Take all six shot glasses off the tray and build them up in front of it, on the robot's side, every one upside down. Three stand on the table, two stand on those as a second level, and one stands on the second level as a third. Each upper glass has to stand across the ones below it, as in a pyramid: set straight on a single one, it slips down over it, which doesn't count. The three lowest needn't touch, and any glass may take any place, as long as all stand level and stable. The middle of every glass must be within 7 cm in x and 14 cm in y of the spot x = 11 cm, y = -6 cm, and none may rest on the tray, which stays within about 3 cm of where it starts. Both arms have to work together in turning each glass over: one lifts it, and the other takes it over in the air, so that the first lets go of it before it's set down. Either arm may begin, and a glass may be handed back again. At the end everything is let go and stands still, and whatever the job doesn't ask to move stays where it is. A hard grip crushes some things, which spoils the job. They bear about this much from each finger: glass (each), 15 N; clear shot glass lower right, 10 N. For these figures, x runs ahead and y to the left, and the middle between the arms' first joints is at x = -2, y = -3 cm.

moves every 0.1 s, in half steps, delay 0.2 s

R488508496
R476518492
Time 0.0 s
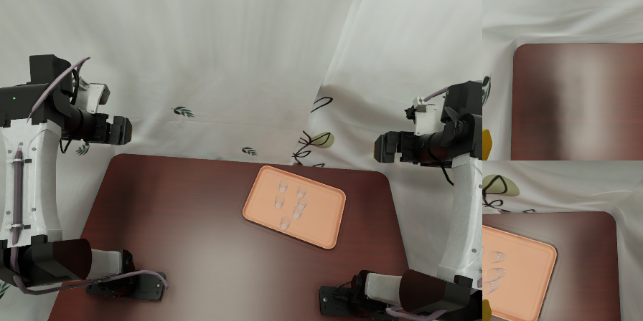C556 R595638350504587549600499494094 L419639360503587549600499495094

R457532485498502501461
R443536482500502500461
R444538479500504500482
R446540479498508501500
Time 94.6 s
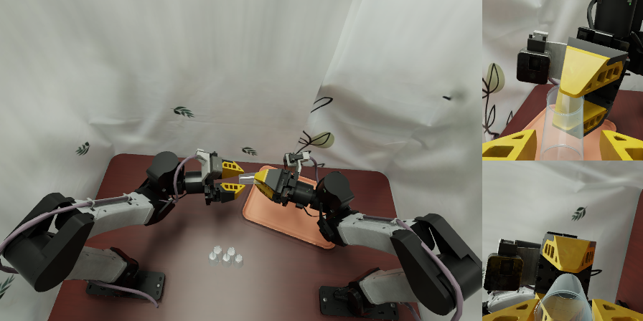C556 R510660345405494530500598518030 L503660343599500511511500401037

L506508504
L503506503498500501486
L501504504500500500486
L501500502500500500494
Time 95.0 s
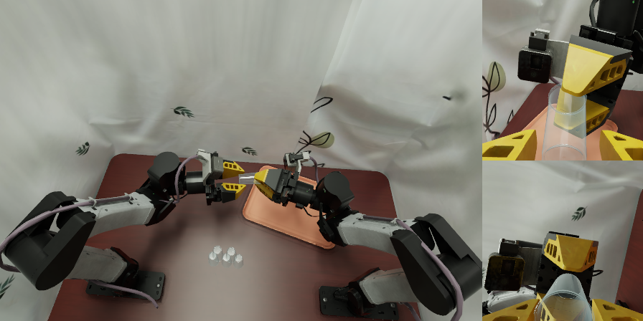C556 R510660345405494530500598518030 L503660344599501512512499401034

hold
hold
hold
R500500500500500500540
R500500500500500500540
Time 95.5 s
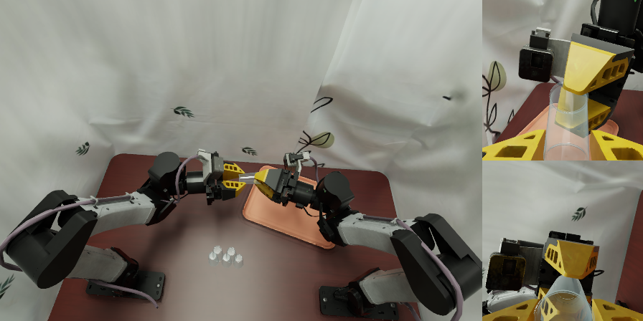C556 R510660345405494531500598518030 L503661344599500512512499401025

R506500500500500500519 L493502498
R515500501 L486504496
R530500500502500493500 L474504492499500504500
R547504501504502488500 L461504486500502511500
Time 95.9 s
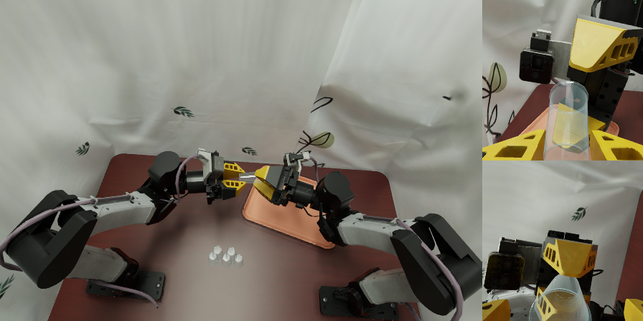C556 R511660345405494530500598519069 L504660344599500512512499401025

R551504499510504475500 L458500472504504522500
R549506495517504464500 L466496459507508533500
R545494497528502458500 L481480452517510536500
R542470504540502458500 L490466455527512535500
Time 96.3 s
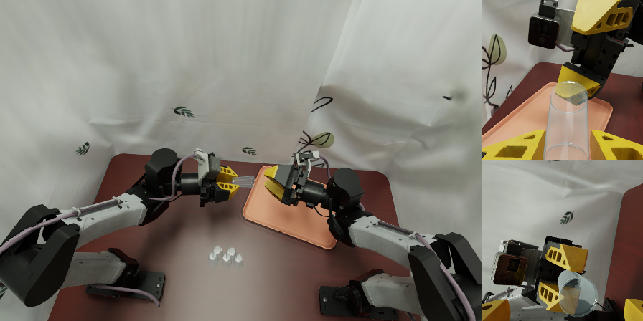C556 R518663345406505534511599513069 L498665342598515512514490401025

R539462510546500456500 L496472457530510536500
R540466511547502454500 L496482459527508541500
R542470517547504452500 L496488463525506542500
R545474520546506450500 L493490468523506543500
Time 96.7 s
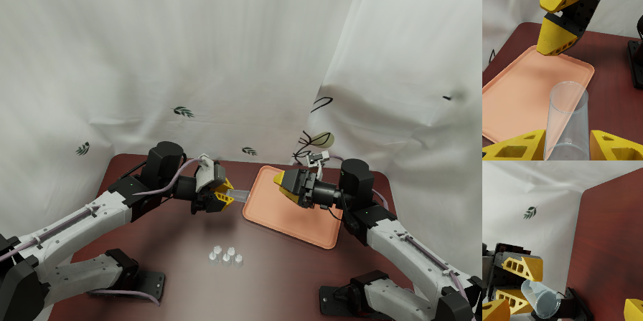C556 R526665343410526535534592518069 L496664333592540506509492401025

R547476524544506451500 L492492471520504544500
R548478523542508449500 L492494471518502547500
R550480523539508448500 L495500472515500548500
R553482524536510447500 L493506473513498549500
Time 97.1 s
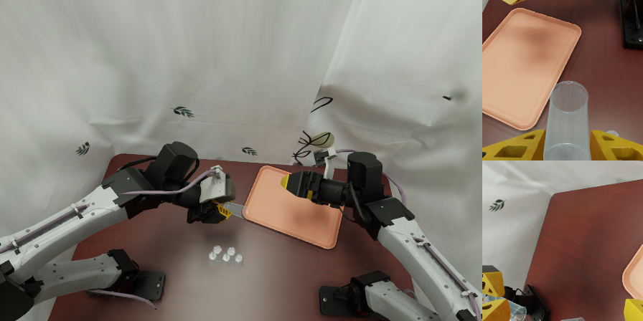C556 R532664343419543541556577530069 L495663324578563502504499400025

R555482525536510445500 L491506474511498549500
R557484524534510446500 L491506474508496548500
R552484522531510444500 L496506482508494548500
R545484518530512445500 L498508488508494546500
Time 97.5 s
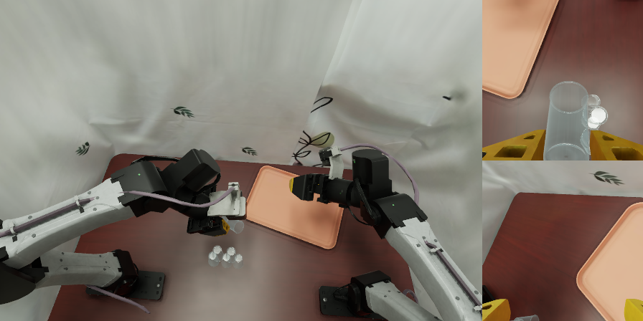C556 R540664344434556549575555537069 L494663315556583501498503400025

R534484518530512445500 L501512496508494546500
R527484516528512446500 L499516498506494547500
R522486515525514449500 L503516501506496547500
R522486515523516452500 L504516501506496547500
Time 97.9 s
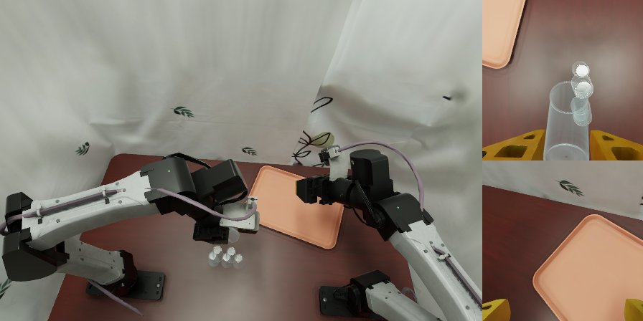C556 R545664345452565559587528540069 L493664311529596502495504400025

R522486515517516464500 L504518499506496540500
R522484515512514475500 L501522497506496536500
R517482513510512486500 L497526497505496521500
R510482509506506492500 L495528498504496511500
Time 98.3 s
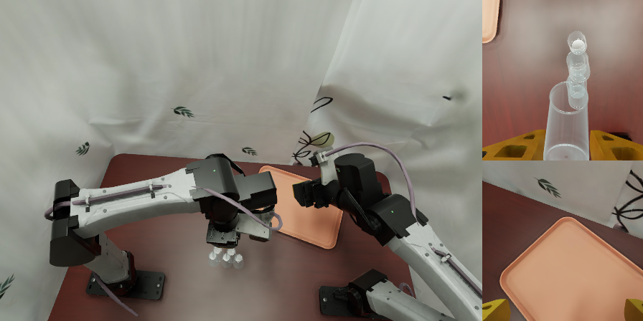C556 R546664345467567566592505540069 L494667310503600502492502400025

R505484507504504494500 L490528497503496508500
R502486506 L488528496503496508500
R499488504 L485528495500496506500
R501496502 L485528495500496506500
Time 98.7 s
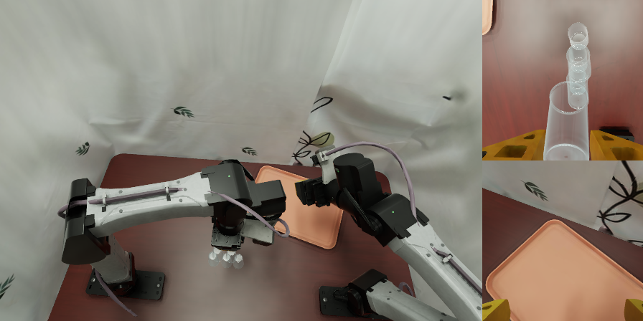C556 R548662346473566570593500537069 L495670309497600504492504400025

L483530493500498506500
L483528493
L483522493
L483516495
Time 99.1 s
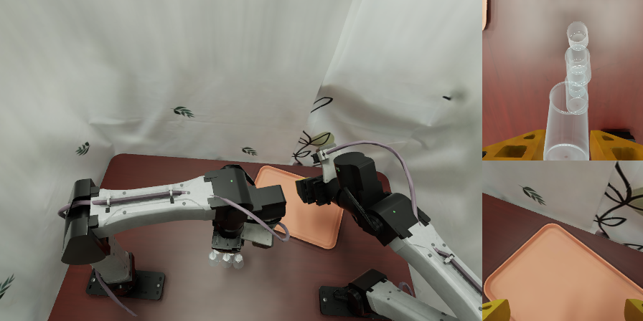C556 R548661347473566570593499536069 L495673309496600504492504400025

L485514495
L485510495
L485508495
L486506496
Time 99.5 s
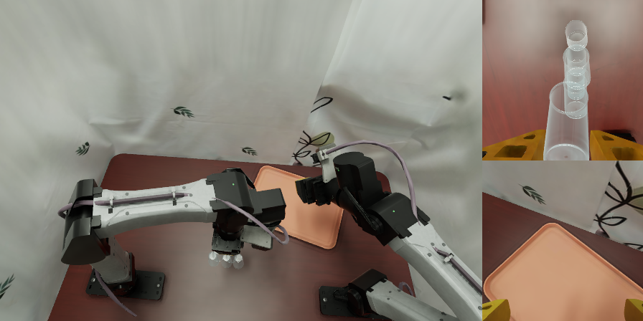C556 R548661347474566570593499536069 L494675309495600504492504400025

L486506496
L484506497
L489502498
L493500498
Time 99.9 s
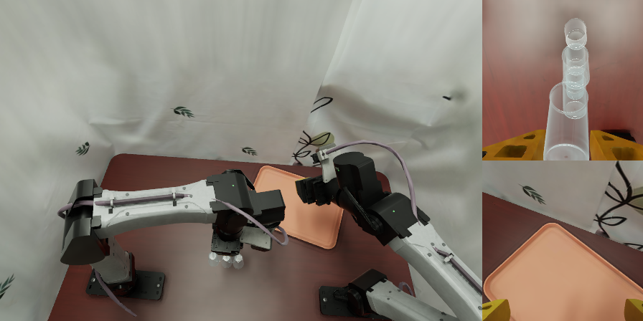C556 R548661347474566570593499536069 L493676308494600504493504400025

hold
hold
hold
hold
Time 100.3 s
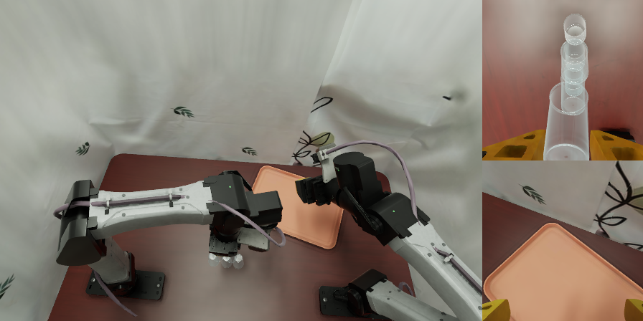C556 R548661347474566570593499536069 L492676308494600504493504400025

hold
L499504498
L497506499
L497510497
L494514496
L494512496
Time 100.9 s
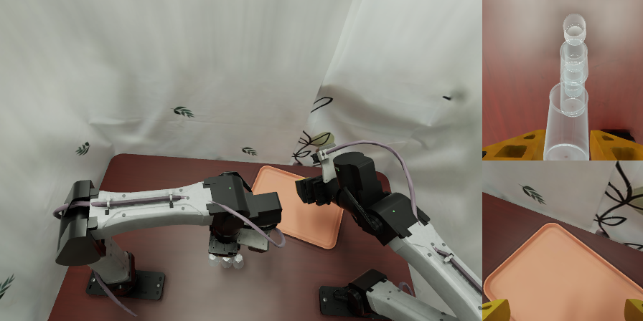C556 R548661347474566570593499536069 L492677308494600504493504400025

L495510498
L499510498
L499508498
L497508499
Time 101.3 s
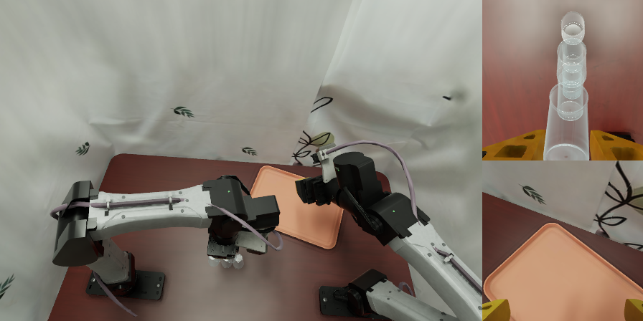C556 R548661347474566570593499536069 L492679308494600504493504400025

L500504500
hold
hold
hold
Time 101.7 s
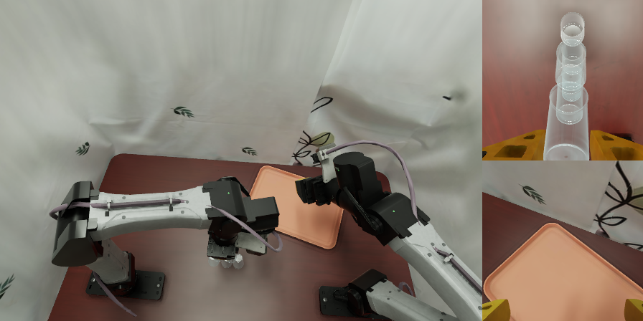C556 R548661347474566570593499536069 L492680307494600505493504400025

L500502500500498500527
L500502500500498500527
L500500500500500500513
hold
hold
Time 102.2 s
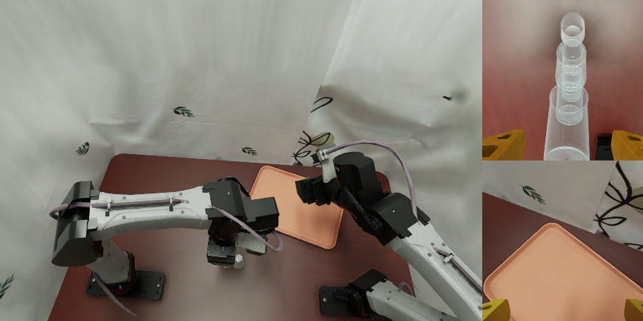C556 R548661347474566570593499536069 L492680307494600505494504400052

hold
L507482502499500498500
L514464504501500496500
L513444508500500487500
L513434512499500479500
L488442527496502470500
L474446545494502458500
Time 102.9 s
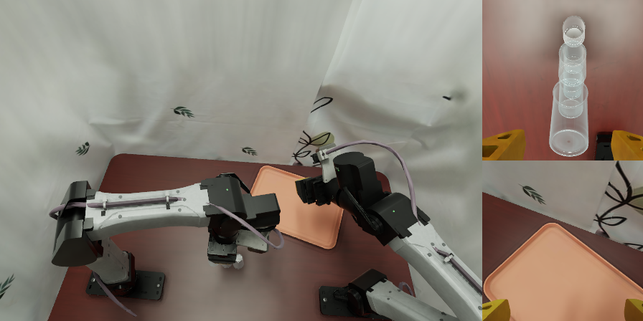C556 R548661347474566570593499536069 L492676308497600505494505400052

L457460553492504454500
L452480544491510461500
L463494532488514470500
L474498522488516472500
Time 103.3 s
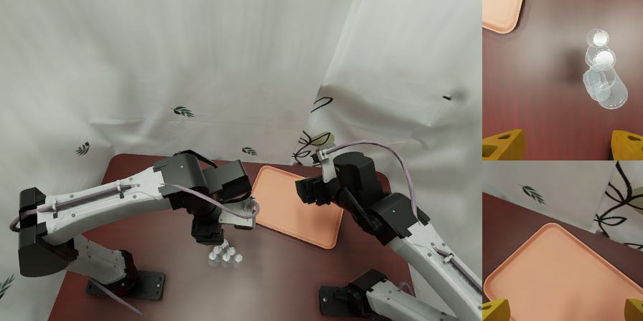C556 R548661347474566570593499536069 L485667318521597507500507400052

L482500515489516474500
L486498509490516476500
L492494507490514478500
L496496506491512480500
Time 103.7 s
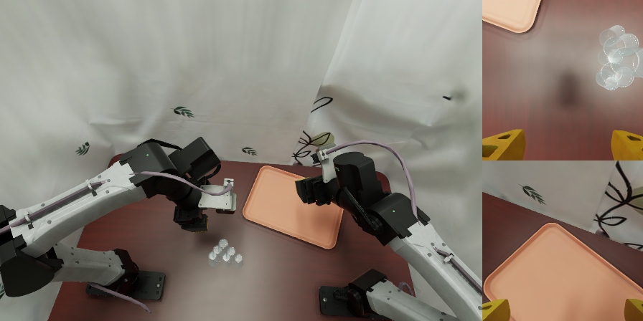C556 R548661347474566570593499536069 L480667323532595504500504400052

L497496503493512481500
L499496503493510481500
L499496503493510479500
L497496503493508479500
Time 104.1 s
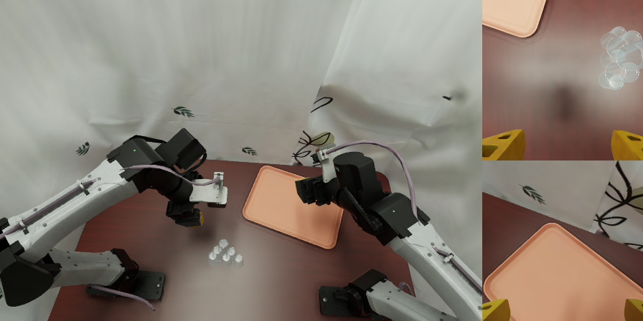C556 R548661347474566570593499536069 L478666325539592501498502400052

L500496500493508481500
L505496496495508485500
L508496493495508487500
L508496493495506491500
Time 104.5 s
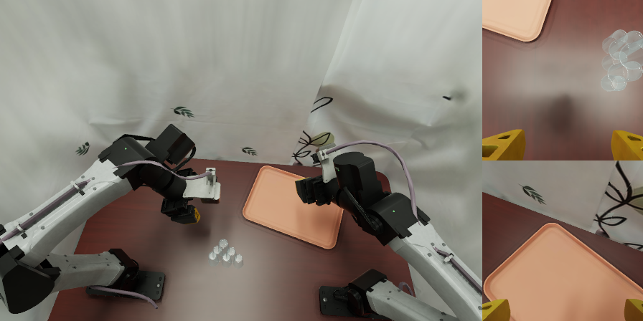C556 R548661347474566570593499536069 L476666327545589500497501400052

L507496495495506491500
L507496495495504493500
L505498496496504495500
L503500497
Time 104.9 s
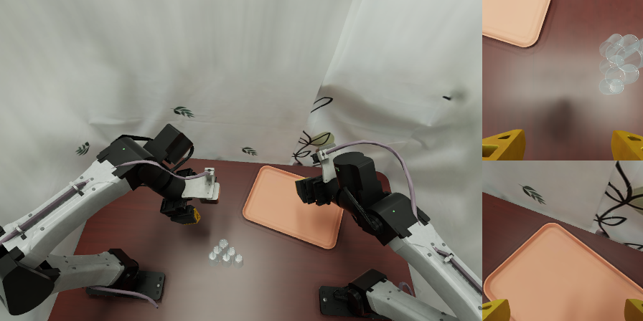C556 R548661347474566570593499536069 L476666327548588498495501400052

hold
hold
hold
hold
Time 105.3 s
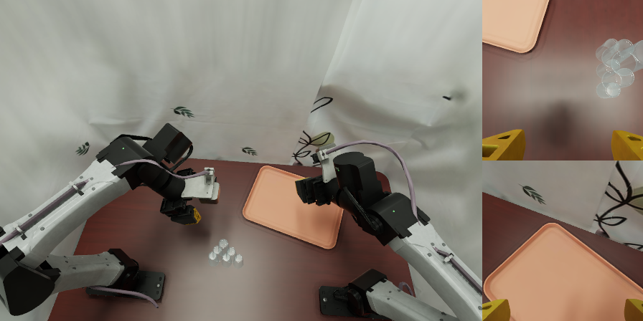C556 R548661347474566570593499536069 L477666326550586497493500400052

hold
hold
hold
hold
hold
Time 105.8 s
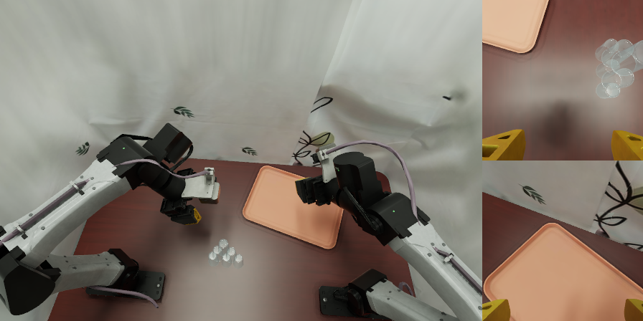C556 R548661347474566570593499536069 L477666326550586496493500400052

hold
hold
hold
hold
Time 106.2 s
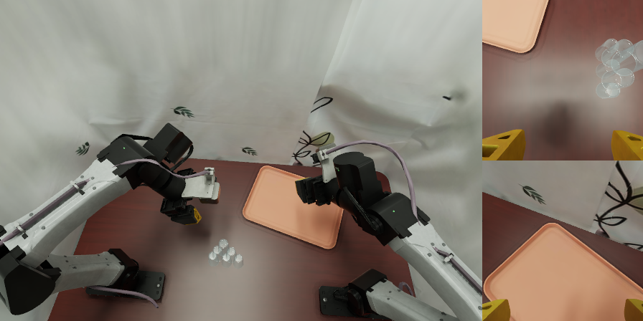C556 R548661347474566570593499536069 L477666326550587496493500400052

hold
hold
hold
hold
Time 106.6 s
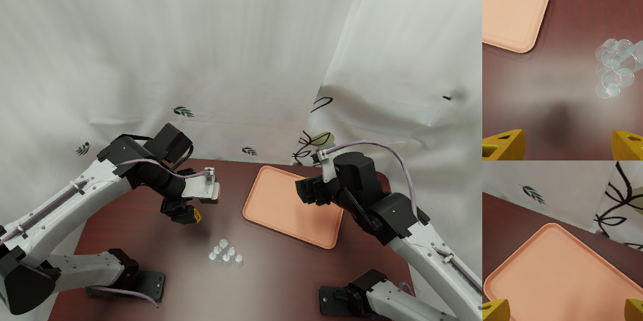C556 R548661347474566570593499536069 L477666326550587496493500400052

done
